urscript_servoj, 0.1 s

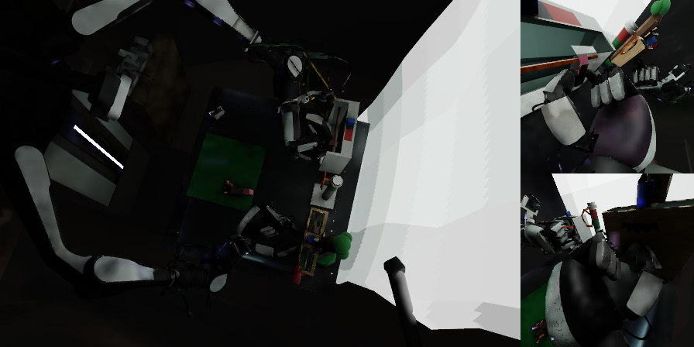R joints -47 -79 99 -35 63 -134, 582 -142 117, 99 -2 -10, -2 -100 1, 17, tips 20 93 72, 20 50 76, 16 74 8, 35 72 0, 52 73 -14. L joints 35 -77 106 68 -59 95, 606 131 99, 79 -9 -61, -12 -99 0, 24, tips 33 -94 68, 30 -42 69, 21 -72 11, 36 -69 -3, 50 -67 -14. Camera 531 -268 1162, -7 25 -97, 97 26 0
servoj([-0.8230, -1.3851, 1.7196, -0.6114, 1.0922, -2.3414]) # right
rq_move(208) # right
set_thumb([0.020, 0.093, 0.072]) # right
set_index([0.020, 0.050, 0.076]) # right
set_middle([0.016, 0.074, 0.008]) # right
set_ring([0.035, 0.072, 0.000]) # right
set_little([0.052, 0.073, -0.014]) # right
servoj([0.6088, -1.3483, 1.8548, 1.1829, -1.0211, 1.6531]) # left
rq_move(190) # left
set_thumb([0.033, -0.094, 0.068]) # left
set_index([0.030, -0.042, 0.069]) # left
set_middle([0.021, -0.072, 0.011]) # left
set_ring([0.036, -0.069, -0.003]) # left
set_little([0.050, -0.067, -0.014]) # left

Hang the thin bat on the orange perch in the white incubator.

servoj([-0.8212, -1.3825, 1.7173, -0.6155, 1.0889, -2.3384]) # right
rq_move(255) # right
servoj([0.6139, -1.3422, 1.8472, 1.1838, -1.0227, 1.6475]) # left
rq_move(169) # left
set_thumb([0.033, -0.095, 0.068]) # left
